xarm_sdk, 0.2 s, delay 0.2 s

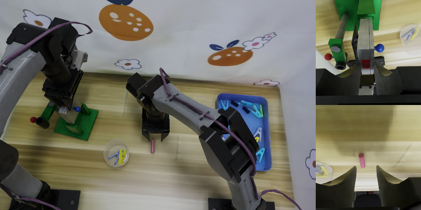R 221 -25 39, -12 -2 -99, 4 -100 1, 37. L 267 241 184, -6 0 -100, -19 -98 1, 23. Camera 8 -34 862, 37 1 -93, 5 -100 1
right.set_servo_cartesian([220.8, -25.2, 39.4, 179.3, 7.0, 2.2])
right.set_gripper_position(362)
left.set_servo_cartesian([267.1, 240.9, 184.0, 179.6, 3.4, -11.1])
left.set_gripper_position(223)

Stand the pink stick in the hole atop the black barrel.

right.set_servo_cartesian([220.8, -25.0, 39.4, 179.3, 7.0, 2.2])
right.set_gripper_position(356)
left.set_servo_cartesian([268.9, 240.5, 175.0, 179.6, 5.6, -11.1])
left.set_gripper_position(0)
